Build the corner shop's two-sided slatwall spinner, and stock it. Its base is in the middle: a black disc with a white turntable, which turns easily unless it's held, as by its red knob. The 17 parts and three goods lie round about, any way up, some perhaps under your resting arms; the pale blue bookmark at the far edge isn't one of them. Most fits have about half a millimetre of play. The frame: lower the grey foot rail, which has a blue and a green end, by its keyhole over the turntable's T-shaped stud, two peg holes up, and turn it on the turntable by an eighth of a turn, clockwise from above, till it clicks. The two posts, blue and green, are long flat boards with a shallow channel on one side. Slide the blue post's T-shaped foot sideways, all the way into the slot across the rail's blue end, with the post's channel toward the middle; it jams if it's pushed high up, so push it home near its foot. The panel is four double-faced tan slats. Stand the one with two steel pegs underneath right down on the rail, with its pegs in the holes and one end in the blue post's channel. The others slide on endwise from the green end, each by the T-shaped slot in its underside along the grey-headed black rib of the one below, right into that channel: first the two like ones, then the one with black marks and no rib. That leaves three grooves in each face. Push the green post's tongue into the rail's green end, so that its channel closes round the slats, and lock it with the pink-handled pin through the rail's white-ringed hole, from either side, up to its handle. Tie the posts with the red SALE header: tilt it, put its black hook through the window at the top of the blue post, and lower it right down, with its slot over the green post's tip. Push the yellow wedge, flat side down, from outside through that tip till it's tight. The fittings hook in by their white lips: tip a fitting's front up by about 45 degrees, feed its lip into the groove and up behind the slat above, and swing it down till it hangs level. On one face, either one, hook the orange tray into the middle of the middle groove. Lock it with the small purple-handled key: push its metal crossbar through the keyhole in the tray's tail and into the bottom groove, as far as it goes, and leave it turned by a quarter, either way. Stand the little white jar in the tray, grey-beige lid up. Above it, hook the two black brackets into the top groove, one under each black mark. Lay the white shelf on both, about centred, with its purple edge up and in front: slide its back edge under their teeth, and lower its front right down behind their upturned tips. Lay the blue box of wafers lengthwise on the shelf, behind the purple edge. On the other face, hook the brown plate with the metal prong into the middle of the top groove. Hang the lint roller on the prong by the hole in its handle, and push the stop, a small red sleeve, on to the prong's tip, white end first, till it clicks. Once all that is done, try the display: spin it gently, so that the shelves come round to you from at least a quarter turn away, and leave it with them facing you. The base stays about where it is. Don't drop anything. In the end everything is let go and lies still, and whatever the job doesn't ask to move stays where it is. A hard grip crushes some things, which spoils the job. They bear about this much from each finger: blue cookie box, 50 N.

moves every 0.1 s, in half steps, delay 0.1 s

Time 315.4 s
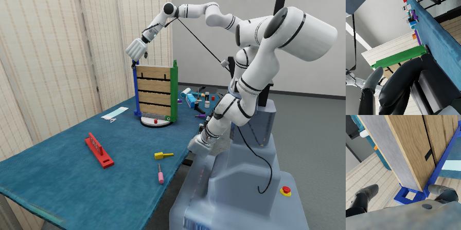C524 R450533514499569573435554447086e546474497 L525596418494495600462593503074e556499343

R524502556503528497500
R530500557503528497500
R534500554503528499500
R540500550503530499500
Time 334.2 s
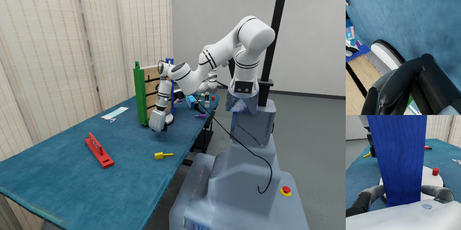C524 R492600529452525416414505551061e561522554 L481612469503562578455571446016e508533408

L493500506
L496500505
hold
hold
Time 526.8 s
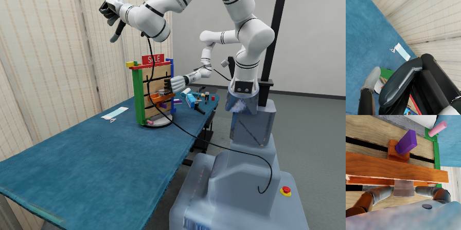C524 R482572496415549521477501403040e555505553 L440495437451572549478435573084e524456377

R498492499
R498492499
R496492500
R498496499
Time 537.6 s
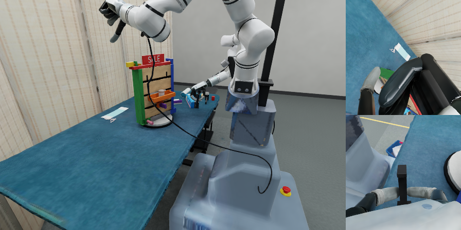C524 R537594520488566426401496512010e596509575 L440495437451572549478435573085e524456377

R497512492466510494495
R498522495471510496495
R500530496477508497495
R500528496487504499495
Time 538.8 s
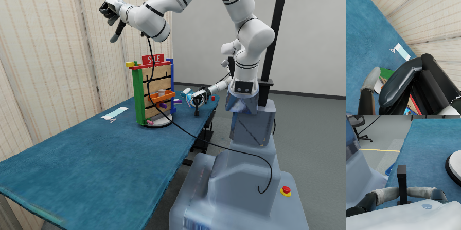C524 R536605518483545412402504521010e597521572 L440495437451572549478435573085e524456377

hold
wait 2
R500506500503500499495
R502512501504500500495
R500510500
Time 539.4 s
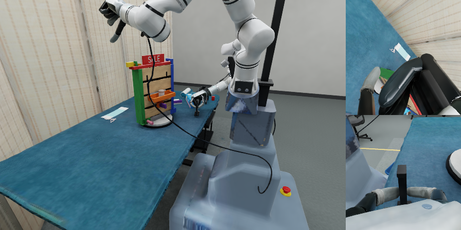C524 R536606518483546413402504521010e597522571 L440495437451572549478435573085e524456377

R499510502504500500495
R501512503506500501495
R500508500
hold
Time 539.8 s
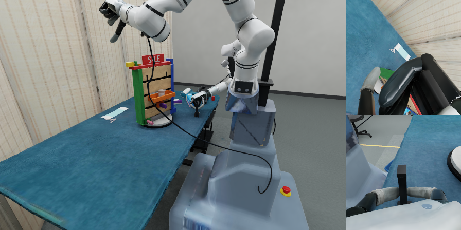C524 R536608518484548414402503520010e597523571 L440495437451572549478435573085e524456377

hold
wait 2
R500502500500500500524
R500500500500500500524
R500500500500500500514
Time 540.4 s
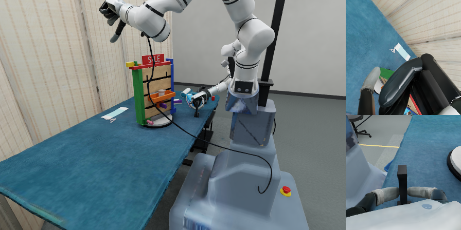C524 R536608518483548414402503521016e597523571 L440495437451572549478435573085e524456377

R501500498500500500505
hold
hold
R505484524
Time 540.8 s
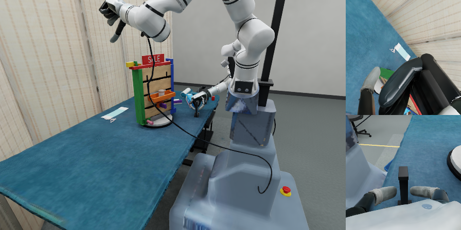C524 R536608518483549414402503521022e597522571 L440495437451572549478435573085e524456377

R511470550
R510452557507496503500
R510440543514492508500
R507440520520488513500
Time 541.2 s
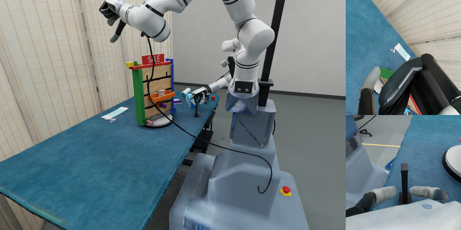C524 R538601526484550415402501520022e598515574 L440495437451572549478435573085e524456377

R507450505527484518500
R506462496528484521505
R507472499529484519505
R506482496527484518506
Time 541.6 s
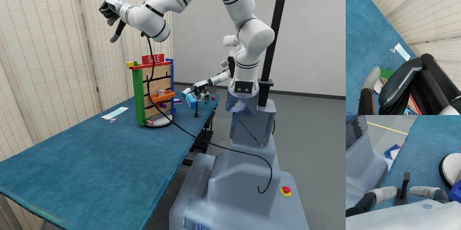C524 R539592528485565425401486507023e600508575 L440495437451572549478435573085e524456377

R504484495529486519505
R508490492529486519505
R507490490527484518505
R506496492527484518506
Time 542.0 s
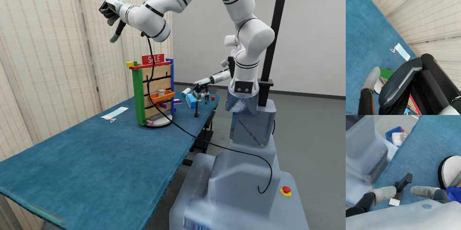C524 R540589527483578439404473491025e602507575 L440495437451572549478435573085e524456377

R506498492529484519505
R507500490529484519505
R507500490527484518505
R507502490527484518505
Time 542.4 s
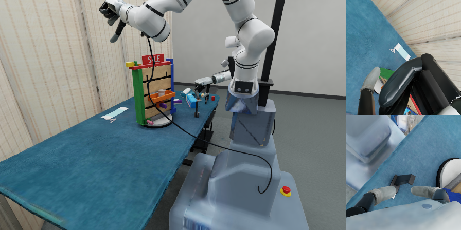C524 R542589525478587456411464473027e604509575 L440495437451572549478435573085e524456377

R507502490529484519505
R505504489529484519505
R505504489527484518505
R507504490527484518505
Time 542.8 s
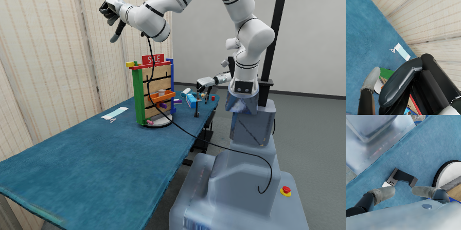C524 R542590524470591472421460454028e605512574 L440495437451572549478435573085e524456377

R507506490529484519505
R505508489529484519505
R505508489527484518505
R505508489527484518505e513516495
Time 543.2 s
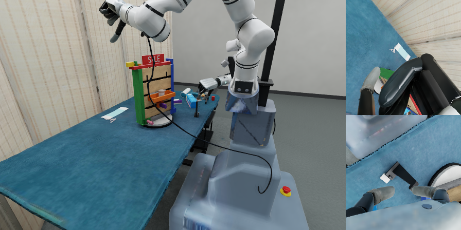C524 R543591522459591489433462437030e606515574 L440495437451572549478435573085e524456377

R505508489529484519505e513514495
R504508491529484519505
R505508489529484519505
R505508489529484519500
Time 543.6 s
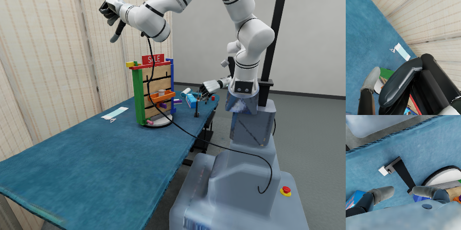C524 R544593520447585503446469422031e607518573 L440495437451572549478435573085e524456377

R505510489527482518500
R504510491529482519500
R502510490531484518500
R503508488530484517500
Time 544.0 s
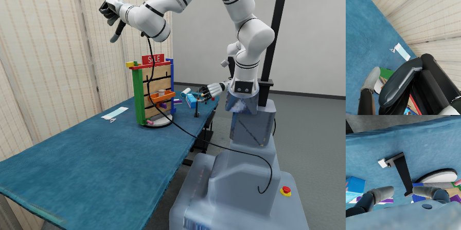C524 R545595518435575513460481410032e607521572 L440495437451572549478435573085e524456377

R505508489527484518500
R502508490529484519500
R502508490530484517500
R501506492530484517500
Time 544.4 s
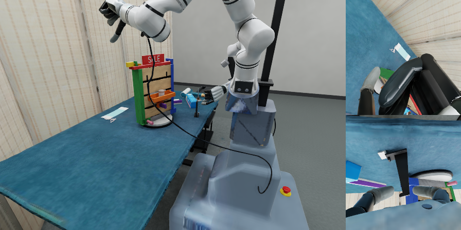C524 R545596517423561520472497404032e607522571 L440495437451572549478435573085e524456377

R501504492529484519500
R501502494515490511500
hold
hold
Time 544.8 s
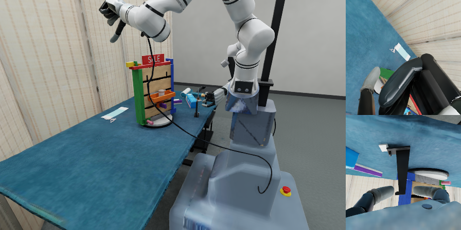C524 R546597516416550522480509402032e607523571 L440495437451572549478435573085e524456377

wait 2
R483508504
R470516509
R471514511
R477510508
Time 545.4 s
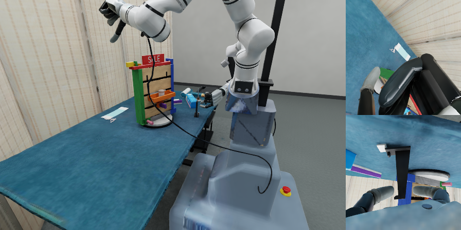C524 R542599516416550521481509402032e605524570 L440495437451572549478435573085e524456377

R480510507
R482508505
R486506507
R489504504
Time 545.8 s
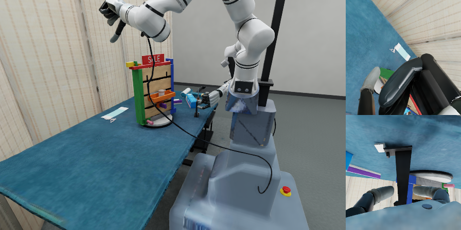C524 R539601518416550521481509402032e603526570 L440495437451572549478435573085e524456377

R489506504
R488506503
R485506504
R490504502500500500466
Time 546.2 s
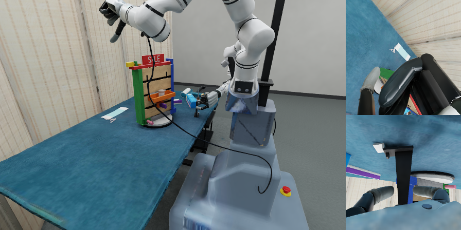C524 R536602518416550521481509402032e601527569 L440495437451572549478435573085e524456377

R497500501500500500466
R500500500500500500487
R500500500500500500487
R500500500500500500487
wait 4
R500476500
R500454500
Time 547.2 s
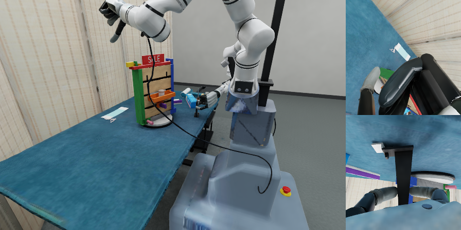C524 R536602518416550521481509402018e601526569 L440495437451572549478435573085e524456377

R498446504
R498446504
R499468502
R499490502
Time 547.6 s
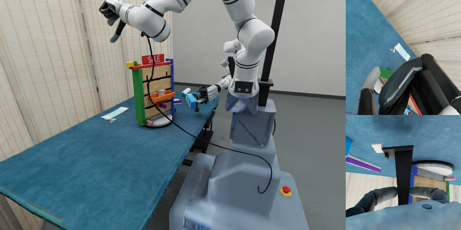C524 R536592518416550521481509402018e601518573 L440495437451572549478435573085e524456377

hold
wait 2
R491472492508486501490
R480446481515470504490
R477430473517464507490
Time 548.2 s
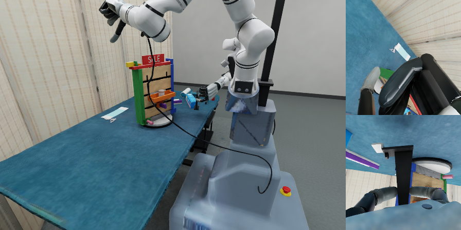C524 R534588517415549517487513402018e598512574 L440495437451572549478435573085e524456377

R478432471517464507490
R477430468517464505490
R477430468517464505490
R476428466517464507490
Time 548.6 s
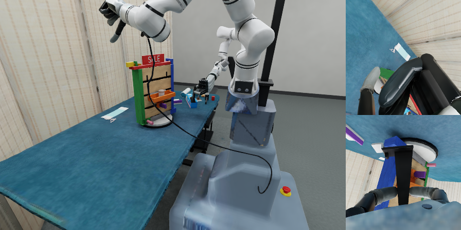C524 R529574511411545500512524404018e587494573 L440495437451572549478435573085e524456377

R476430466517464507490
R472430464517464507490
R470430463518464508490
R468432462518464508490
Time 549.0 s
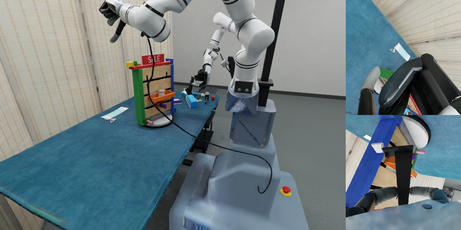C524 R524560504411543483534535413018e577477567 L440495437451572549478435573085e524456377

R466434462516462509490
R462442462516462509490
R459448463517464507490
R459470474513470506490
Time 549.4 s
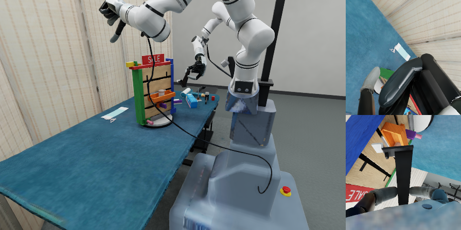C524 R517547497416543466553547429018e570468557 L440495437451572549478435573085e524456377

R462490486508478506490
R470502494507486503490
R480502496504490502490
R486502503502494501490
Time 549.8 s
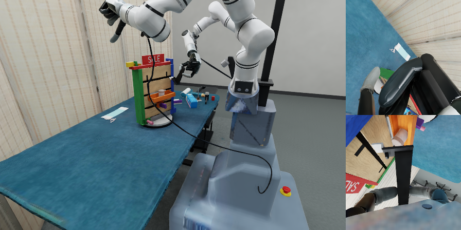C524 R509544494420542457560552440018e562469552 L440495437451572549478435573085e524456377

R490506509
R492504509
R492506509
R491506511
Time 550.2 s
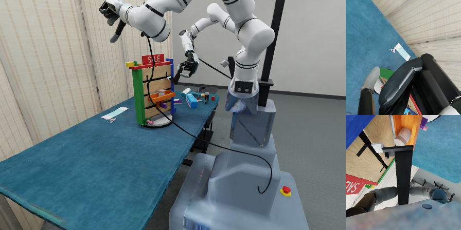C524 R507545495421542455561553441018e560471551 L440495437451572549478435573085e524456377

R493508512
R496506509
R499504506e492500492
R501504503e495498491
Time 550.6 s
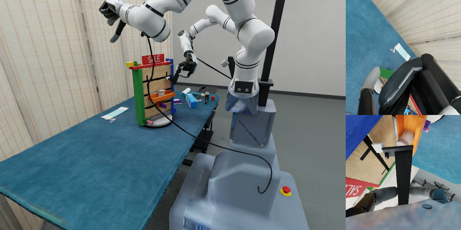C524 R505545497421542456561553441018e559473551 L440495437451572549478435573085e524456377

hold
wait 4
R501500498
R502500494500502504490
R496500500
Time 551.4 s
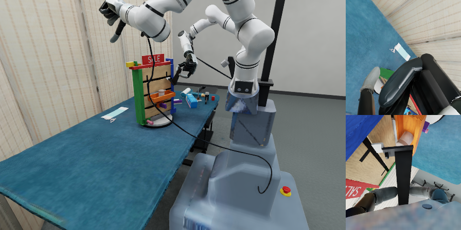C524 R506546496421542456561553441018e558473550 L440495437451572549478435573085e524456377

R487500510
R486496513
R488494512
R489492510
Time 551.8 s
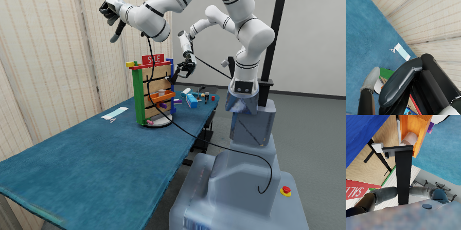C524 R503545498420541456560554441018e558473550 L440495437451572549478435573085e524456377

R489492510
R492496508503500503490
R494502504506500507490
R499506502510500511490
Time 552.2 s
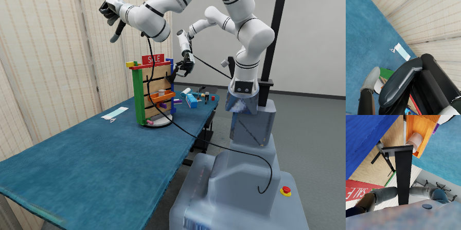C524 R501545500419540457559556442018e558474550 L440495437451572549478435573085e524456377

R503510499512500512490
R503512497514500513490
R503512497514500513490
R503512499514500513490
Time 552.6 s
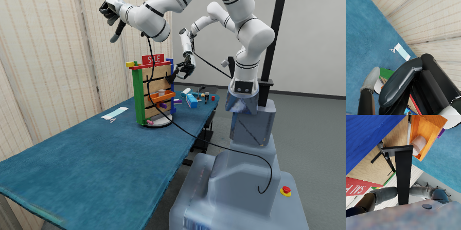C524 R502547499416537460554566447018e560469549 L440495437451572549478435573085e524456377

R503512499513500514490
R500506500508502508490e505480489
Re498490488
hold
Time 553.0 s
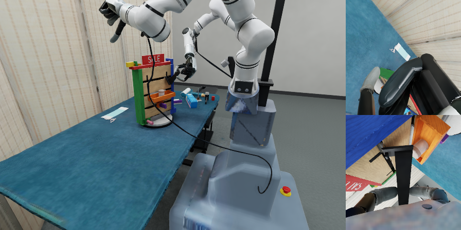C524 R502549499414533463549573452018e562464548 L440495437451572549478435573085e524456377

hold
hold
hold
R501506498508500508490
R500514500514500517490
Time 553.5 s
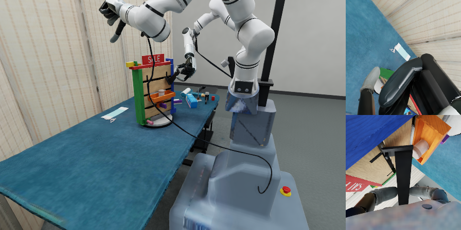C524 R502549499413533463548574452018e562464547 L440495437451572549478435573085e524456377

R502520501518500519490
R501520503520500519490
R500520500520500519490
R499520502518502519490
